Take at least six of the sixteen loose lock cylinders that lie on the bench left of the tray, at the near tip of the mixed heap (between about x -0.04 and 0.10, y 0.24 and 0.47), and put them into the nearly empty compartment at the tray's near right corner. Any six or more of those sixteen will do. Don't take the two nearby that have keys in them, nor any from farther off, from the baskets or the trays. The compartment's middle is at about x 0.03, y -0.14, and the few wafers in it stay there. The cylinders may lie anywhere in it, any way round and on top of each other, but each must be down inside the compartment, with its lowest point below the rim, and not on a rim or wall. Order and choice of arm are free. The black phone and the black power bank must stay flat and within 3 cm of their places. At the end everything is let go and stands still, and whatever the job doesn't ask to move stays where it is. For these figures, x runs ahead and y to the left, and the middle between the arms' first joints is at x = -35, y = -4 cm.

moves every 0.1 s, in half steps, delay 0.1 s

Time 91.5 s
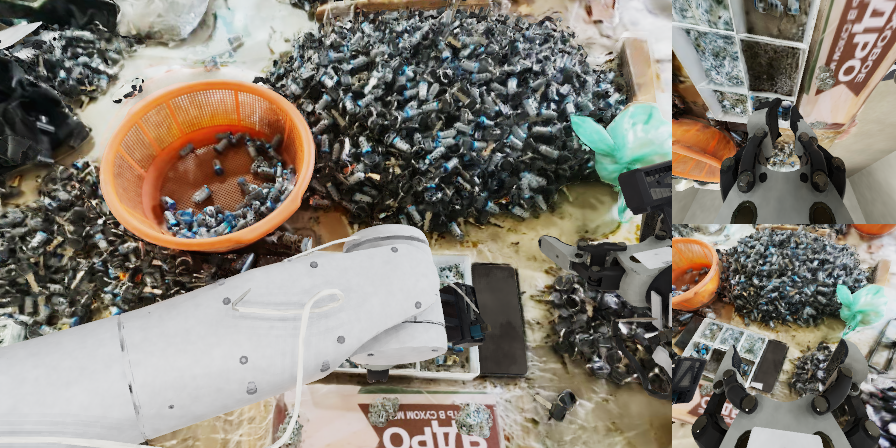C566 R571623306478556580596501526121e628635210 L515657275500600499505499400011e445572244

L630508508502514500490
L590534505502508500490
L555556500
L518554499
L506540499
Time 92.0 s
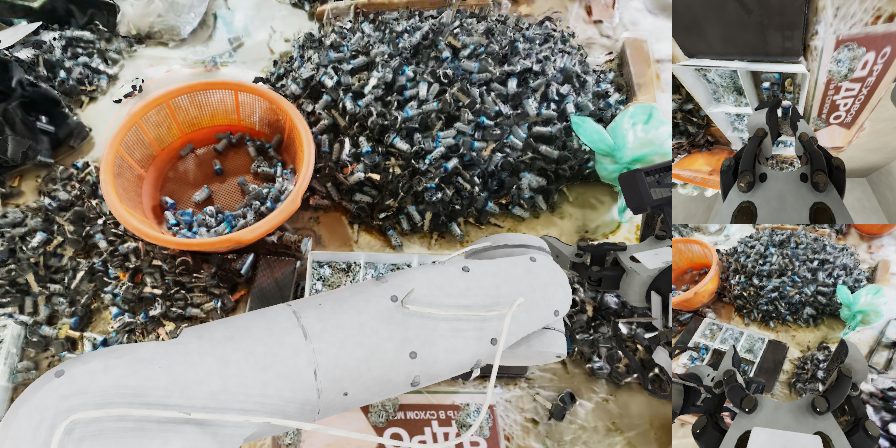C566 R571623306478556580596501526121e628635210 L538664275500600500496500400010e468575248

L502522500498500498514e508498499
L502510500498500498513e508490499
L500500502502500500511
hold
hold
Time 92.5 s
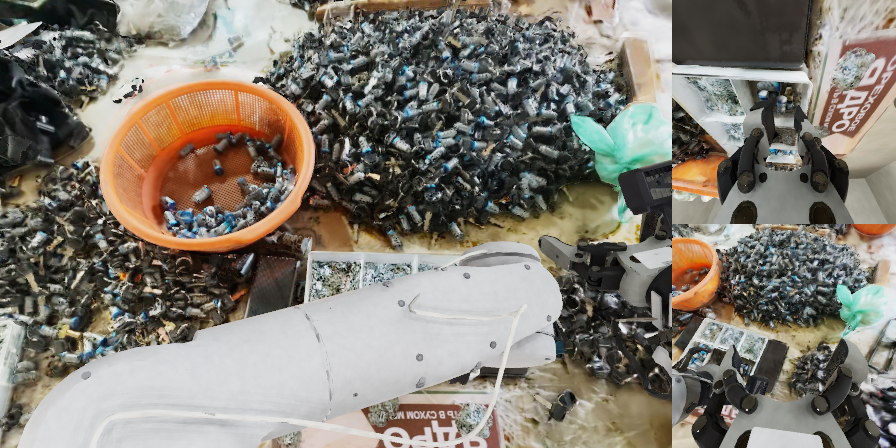C566 R571623306478556580596501526121e628635210 L538668275500600499496499400022e470576248

hold
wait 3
L500484502
L500470502
L492444501
L482428499499498496500
